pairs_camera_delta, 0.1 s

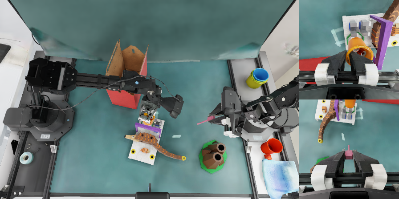R 232 71 735, -60 25 76, 13 -90 41, 15. L 2 52 851, -1 46 89, -35 83 -44, 3. Camera 906, -1 -42 -91

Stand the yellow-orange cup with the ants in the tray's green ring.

R: position x=+0 y=+0 z=+0 rotation rx=+0.0 ry=+0.0 rz=-0.1 grip=-15 | L: position x=-2 y=+7 z=+9 rotation rx=+0.0 ry=-0.4 rz=+0.2 grip=-3
